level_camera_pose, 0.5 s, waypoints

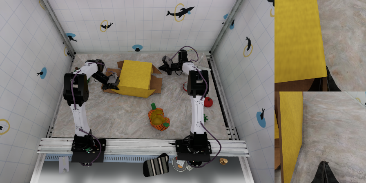R 146 912 729, -86 43 28, 30 -1 95, 0. L -162 868 527, 68 71 -20, -27 -1 -96, 3. Camera 946, -3 87 50, 100 3 0
R537728432414543528530499595000 L460717382568571480473499404003

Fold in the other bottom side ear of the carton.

R536728430413542526530503596000 L460717382568570480473499404000
